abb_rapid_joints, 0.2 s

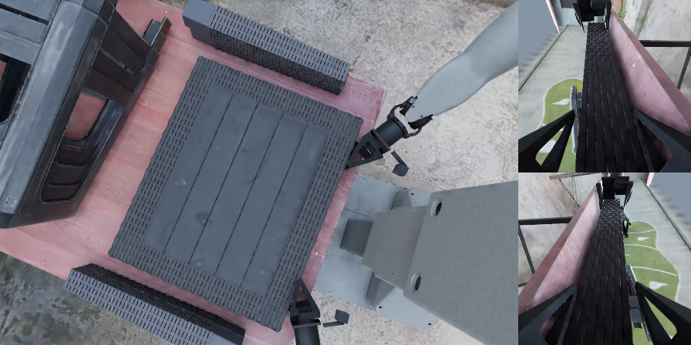R joints 14 -61 58 99 66 0 -43, 227 -153 63, 55 83 -12, 9 9 99, 90. L joints -2 63 -67 -95 -66 -6 -45, 257 166 62, 44 -89 -12, -6 10 -99, 90. Camera 397 37 967, 4 -11 -99, -95 -32 -1
T_ROB_R: MoveAbsJ [14.0,-60.7,58.2,99.2,66.1,-0.4,-42.5], vmax, fine, tool0;
T_ROB_R: g_MoveTo 89.6;
T_ROB_L: MoveAbsJ [-1.5,62.5,-67.3,-95.3,-66.4,-6.0,-45.2], vmax, fine, tool0;
T_ROB_L: g_MoveTo 90.0;

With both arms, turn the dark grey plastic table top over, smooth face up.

T_ROB_R: MoveAbsJ [10.9,-62.0,58.9,97.6,72.0,7.1,-45.3], vmax, fine, tool0;
T_ROB_R: g_MoveTo 90.0;
T_ROB_L: MoveAbsJ [1.8,63.2,-68.4,-93.5,-73.3,-13.9,-48.5], vmax, fine, tool0;
